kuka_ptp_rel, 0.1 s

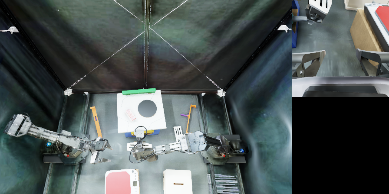R joints 8 38 -16 -31 76 111, 30 33 44, 50 -3 -86, 5 100 -1, 18. L joints -12 -41 75 4 1 -15, -55 210 112, -17 -79 -59, -98 10 16, 61. Camera -223 18 1238, 45 -2 -90, 0 -100 2

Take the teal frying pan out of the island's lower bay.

R: PTP_REL {A1 1.19, A2 -2.63, A3 4.67, A4 -0.88, A5 -3.15, A6 -0.97}
R: GRIP(0.0)
